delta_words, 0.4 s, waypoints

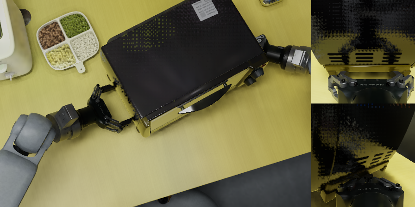R 207 1118 431, -87 32 37, 27 -31 91, 0. L -79 1114 251, 73 54 41, 48 1 -88, 101. Camera 1146, 0 98 21, 100 0 0

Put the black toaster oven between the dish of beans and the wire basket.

R right 2 up 17 away 16 tipaway 2 cw 2 tipleft 2 L right 13 up 6 away 24 cw 3 tipright 1 close 1
